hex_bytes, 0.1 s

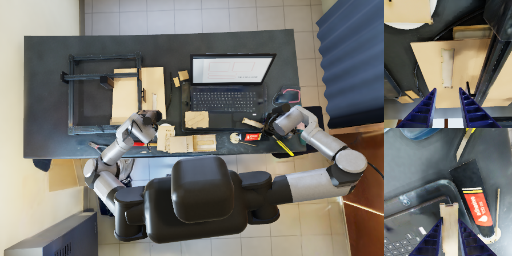R 366 1156 116, 0 100 0, -34 0 -94, 25. L -205 1139 191, 0 94 35, -100 0 -1, 35. Camera 1234, 0 100 9, 100 0 0

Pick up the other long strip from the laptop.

8027F67E4800800800FFF800800800800800800AA9
